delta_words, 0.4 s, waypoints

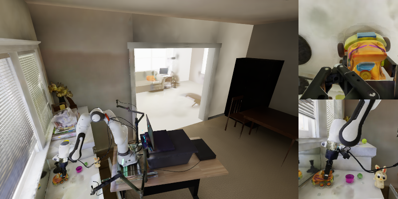R -835 1171 970, -19 96 -18, 69 0 -73, 67. Camera 1011, 0 37 93, 100 0 0

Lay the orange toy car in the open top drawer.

R right 65 up 114 away 61 tipaway 1 cw 12 tipright 5 close 40
